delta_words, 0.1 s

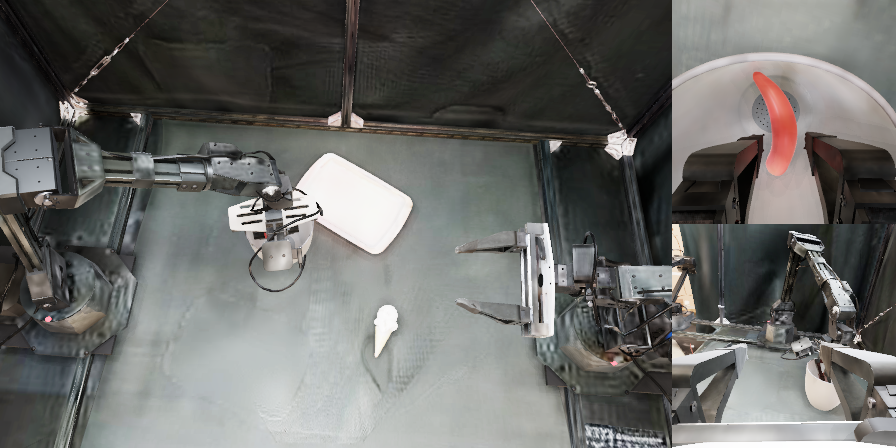R 187 681 239, -100 -3 5, 6 -12 99, 61. L -91 928 408, -2 100 0, -98 -2 -18, 32. Camera 980, 2 91 42, 100 -2 0

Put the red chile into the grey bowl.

R right 0 L right 1 up 8 tipaway 0 open 1
